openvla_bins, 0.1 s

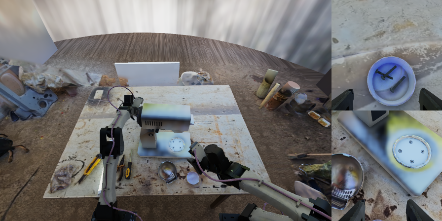R 132 241 779, -54 2 84, 71 -54 46, 36. L -190 -1 1127, 26 -2 97, 93 26 -24, 59. Camera 924, -1 -66 -75

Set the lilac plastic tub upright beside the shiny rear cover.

128 128 128 128 128 128 101 128 129 128 127 128 128 170
